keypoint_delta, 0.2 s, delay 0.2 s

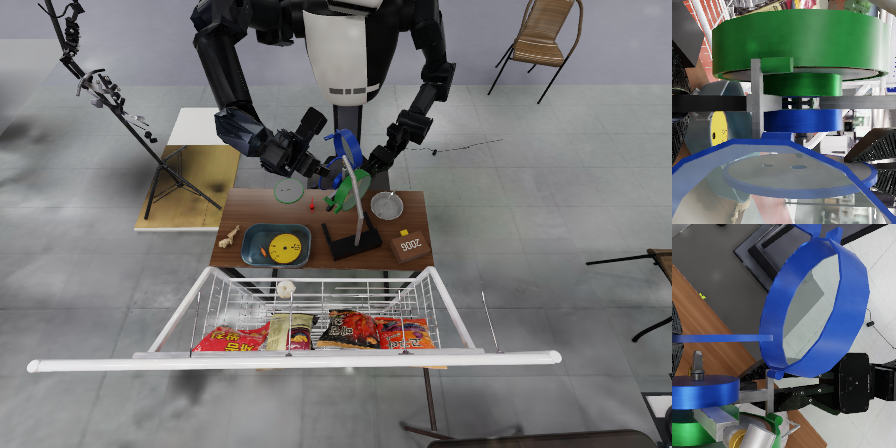R -37 664 533, 40 81 43, 73 0 -68, 5. L 78 785 571, -69 14 -71, -72 0 70, 11. Camera 953, 0 89 46, 100 0 0

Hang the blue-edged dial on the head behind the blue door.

R510497487503499498496500505 L500500500508500492492500508
